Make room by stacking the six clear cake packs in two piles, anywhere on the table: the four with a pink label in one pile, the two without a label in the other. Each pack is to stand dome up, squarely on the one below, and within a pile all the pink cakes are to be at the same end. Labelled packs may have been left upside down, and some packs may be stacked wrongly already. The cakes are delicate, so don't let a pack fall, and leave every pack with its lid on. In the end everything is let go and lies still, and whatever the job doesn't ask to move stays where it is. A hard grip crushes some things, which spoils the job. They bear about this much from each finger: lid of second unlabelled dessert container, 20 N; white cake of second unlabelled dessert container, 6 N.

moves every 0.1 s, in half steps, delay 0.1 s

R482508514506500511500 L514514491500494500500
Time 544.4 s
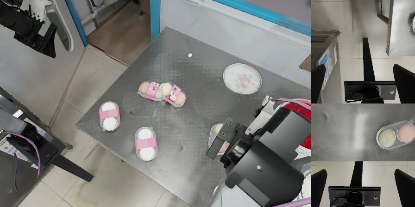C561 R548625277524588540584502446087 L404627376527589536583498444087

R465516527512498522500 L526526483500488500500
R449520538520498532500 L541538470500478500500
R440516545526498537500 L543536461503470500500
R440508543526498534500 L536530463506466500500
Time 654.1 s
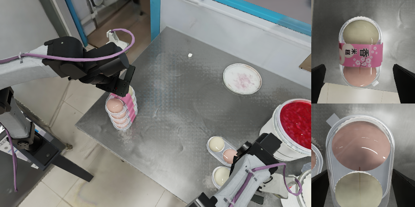C561 R569680276529594481460493408077 L468639346526579555590501456087

R520468600505540483500
R522476571505532483500
R520480567505530483500
R517482561503528484500
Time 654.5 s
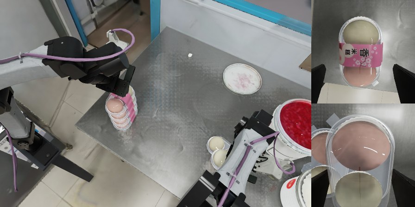C561 R570678289527593476447494415077 L468639346526579555590501456087

R517484567505526486500
R514486562504522487500
R515486549504518487500
R515488543504516487500
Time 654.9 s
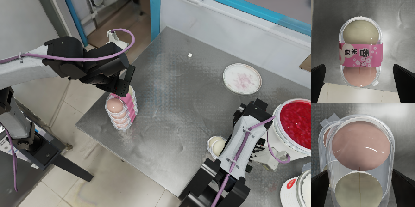C561 R570677297526593473438494421077 L468639346526579555590501456087

R513488536502514489500
R513490533502512489500
R513490533502510489500
R513490531501508490500
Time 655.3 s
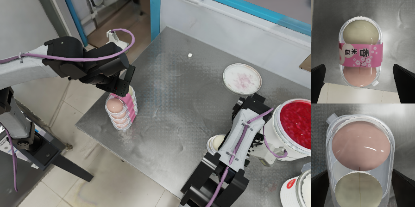C561 R570677302525593472434495425077 L468639346526579555590501456087

R510490531502508491500
R510492528502506491500
R510492522502504491500
R509492517502504491500
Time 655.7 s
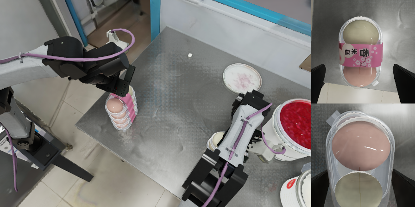C561 R571677304525592471432495427077 L468639346526579555590501456087

R509490514501502493500
R509490514501502493500
R509490514501500493500
R508492512501500493500
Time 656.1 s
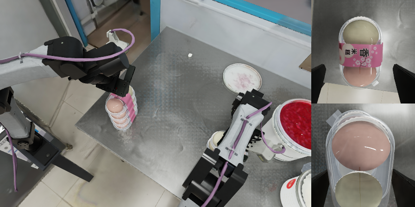C561 R571677305525592471431496428077 L468639346526579555590501456087

R508494510501500493500
R507496504500500494500
R507496501
R504498501
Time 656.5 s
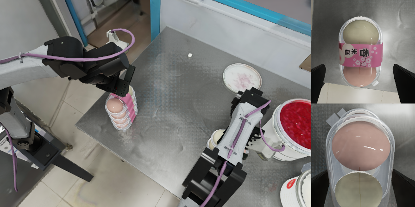C561 R571677306527592472431498428077 L468639346526579555590501456087

hold
hold
hold
hold
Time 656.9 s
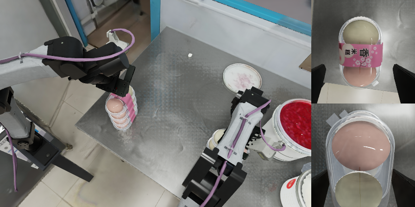C561 R572676306528592471431499428077 L468639346526579555590501456087

R500512500
R500520500500502500500
R498526496
R495528490
R494528489
R494528489
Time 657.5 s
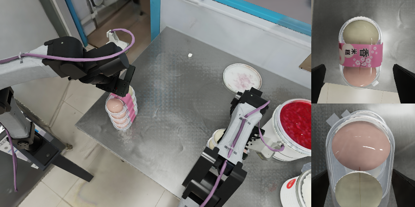C561 R572678307528592472430500428077 L468639346526579555590501456087

R494528489
R494526489
R494524489
R495520490
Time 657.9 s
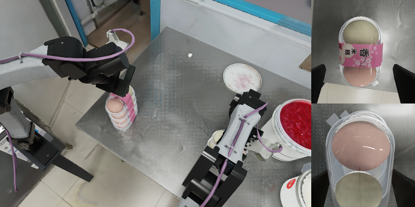C561 R572681307528592472430500428077 L468639346526579555590501456087

R494518489
R495514490
R495514490
R494514489
R494514489
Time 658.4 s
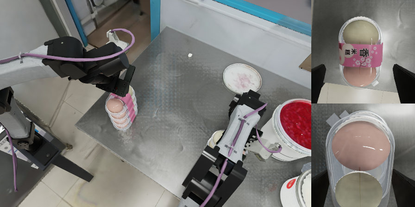C561 R572682307528592472430500428077 L468639346526579555590501456087

R495508493
R498502496
hold
hold
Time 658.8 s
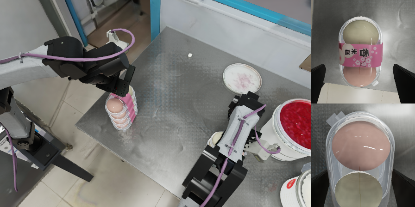C561 R572683306527592471430498428077 L468639346526579555590501456087

hold
hold
hold
R499500499500500500514
R499498499500500500511
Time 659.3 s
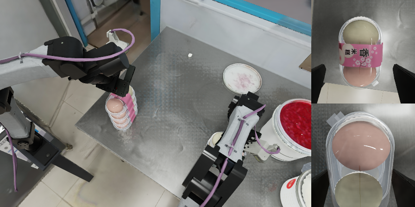C561 R572683306527592471430498429078 L468639346526579555590501456087

R500498500500500500508
R501496501
R503496503
R502496504
R500496503
R502496504
R503494503
R503494503
R503490506
R506486508
R506478508
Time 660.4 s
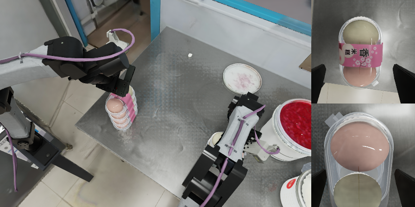C561 R572683306527592471430498429087 L468639346526579555590501456087

R505478507
R503476503
R503474503
R501462501
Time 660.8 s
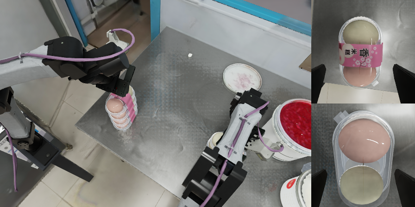C561 R572678307528592472430499429087 L468639346526579555590501456087

R503450503
R489444488
R477446474
R467452462
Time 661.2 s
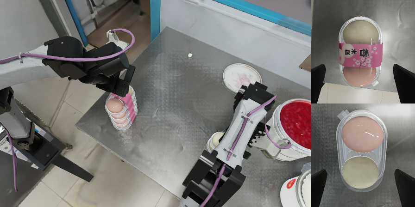C561 R571669305528592471430498429087 L468639346526579555590501456087

R463444461
R470456470
R481476483
R487496491
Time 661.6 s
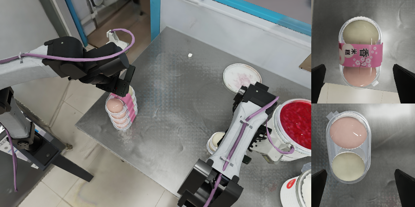C561 R568662301528592472430500429087 L468639346526579555590501456087

R488502492
R490500493
R490500493
R491498495
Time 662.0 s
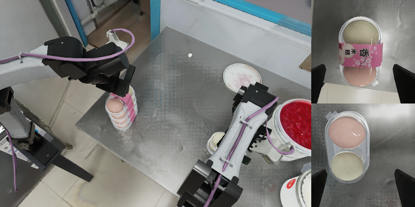C561 R567662300528592471430499429087 L468639346526579555590501456087

R493496496
R496494499
R499494499
hold
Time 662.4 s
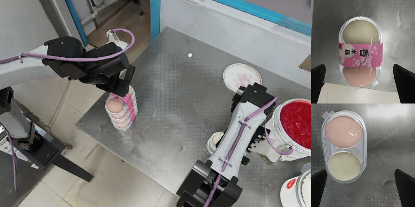C561 R566662300528592471430498429087 L468639346526579555590501456087

hold
hold
hold
hold
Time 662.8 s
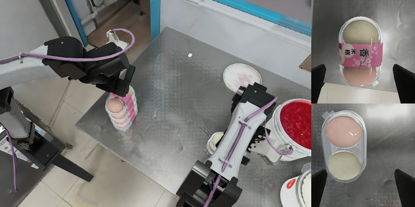C561 R566662300528592471430498429087 L468639346526579555590501456087

hold
hold
hold
hold
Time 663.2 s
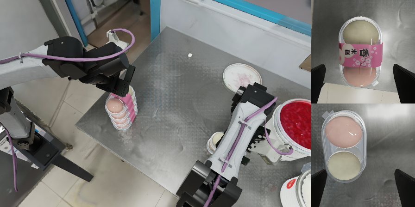C561 R566662300528592471430498429087 L468639346526579555590501456087

hold
hold
hold
hold
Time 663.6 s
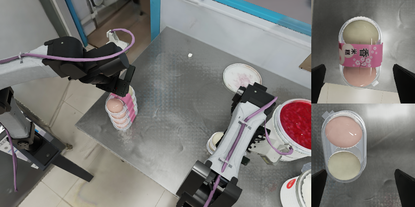C561 R566662300528592471430498429087 L468639346526579555590501456087

done
